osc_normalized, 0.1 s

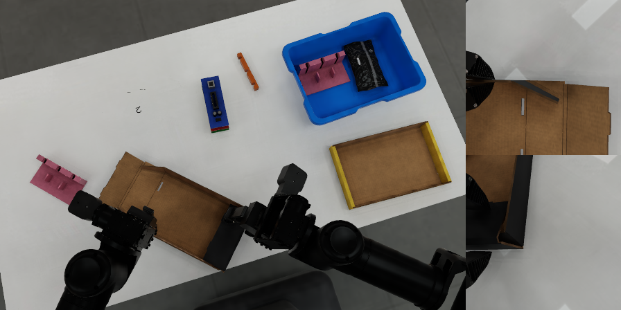R 274 2 51, 16 37 -91, -66 -64 -38, 49. L 313 211 49, -2 -2 -100, 73 -68 0, 3. Camera 209 37 1024, 23 -7 -97, -29 -96 0

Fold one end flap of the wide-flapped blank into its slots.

[-0.003, 0.001, -0.013, -0.108, 0.072, 0.016, 0.19, 0.000, 0.000, 0.000, 0.000, 0.000, 0.000, 1.00]
